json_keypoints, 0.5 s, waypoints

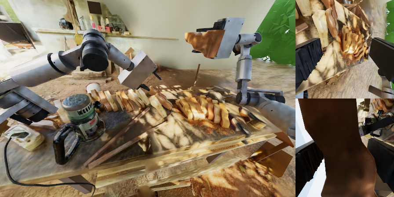R 655 -295 483, -5 100 -8, -8 -9 -99, 64. L 670 -124 289, 40 -67 -63, 4 -67 74, 72. Base. Head -10 37. Camera 253 -11 510, 78 -18 -60, -17 -98 7
{"right": {"points": [661.6, -414.3, 493.1, 658.7, -291.3, 524.8, 651.8, -298.4, 441.8]}, "left": {"points": [622.4, -43.7, 364.5, 671.9, -155.0, 323.6, 668.3, -93.6, 255.3]}, "base": [0.0, 0.0, 0.000], "head": [-0.168, 0.640]}

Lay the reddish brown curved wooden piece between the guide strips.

{"right": {"points": [661.8, -414.4, 492.9, 658.5, -291.8, 519.3, 652.4, -298.1, 446.8]}, "left": {"points": [645.8, -110.3, 444.6, 706.5, -221.2, 467.8, 698.1, -206.6, 377.4]}, "base": [-0.1, 0.0, 0.000], "head": [-0.166, 0.638]}
